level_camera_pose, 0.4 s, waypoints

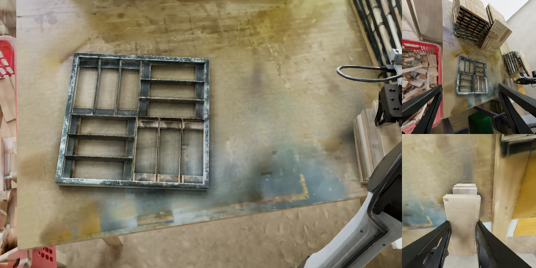R 446 735 352, 0 100 -1, 100 0 1, 43. L -314 499 271, 32 62 72, 87 -50 4, 98. Camera 852, 8 92 39, 100 -8 0
R612684338500600499600500501043 L421625318532562572587450504098

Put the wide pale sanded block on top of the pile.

R611689338499600498600501501000
